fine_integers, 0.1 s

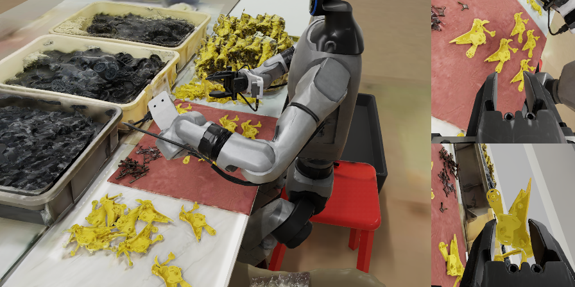R 278 -102 132, 71 68 14, 5 -25 97, 38. L 259 114 120, -2 -83 -55, -71 -38 59, 31. Camera 51 863 687, 17 -78 -60, -98 -21 0
27783,-10213,13191,8888,15778,20032,3807,25927,11394,12037,20176,-8539,4295,3129

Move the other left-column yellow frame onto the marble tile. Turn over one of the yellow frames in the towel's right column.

27709,-10210,13733,8149,15149,20394,0,26582,8025,13131,19452,-7555,3244,3030
